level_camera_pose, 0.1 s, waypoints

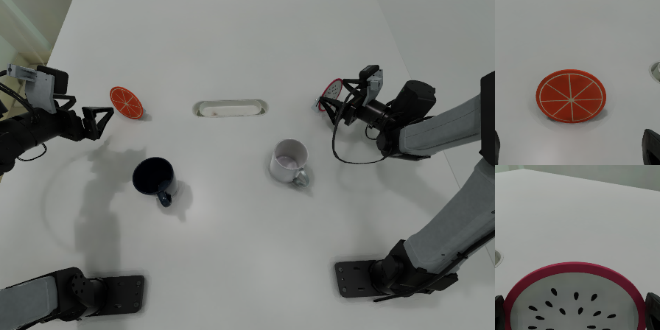R 250 480 425, -64 19 74, 76 -2 65, 92. L -352 420 322, 27 51 82, 95 -1 -31, 97. Camera 560, 2 92 39, 100 -2 0
R562620356436519574576498565092 L412605330527551582595499469097

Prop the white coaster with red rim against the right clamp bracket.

R562624355437521575576500565086 L412605330527551581595499469098
